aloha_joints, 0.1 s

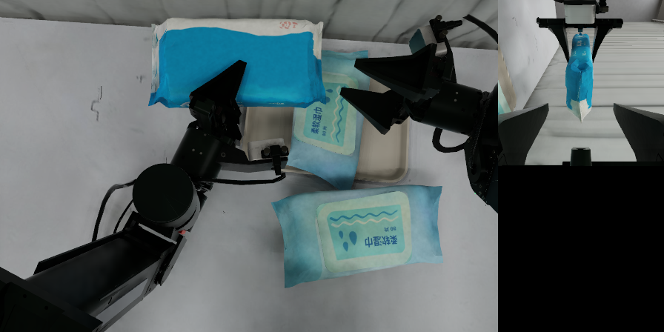R joints 1 137 85 44 -77 80, 511 -68 173, 19 98 0, 0 0 100, 83. L joints -21 124 49 74 -2 91, 502 78 173, 95 -32 -1, 1 -1 100, 47. Camera 268 41 712, 22 2 -97, 10 -100 0
[-0.372, 2.168, 0.863, 1.293, -0.030, 1.584, 0.56, 0.009, 2.392, 1.487, 0.762, -1.336, 1.397, 0.99]

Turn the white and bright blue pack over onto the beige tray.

[-0.372, 2.168, 0.863, 1.293, -0.030, 1.584, 0.04, 0.105, 2.435, 1.523, 0.841, -1.250, 1.473, 1.00]
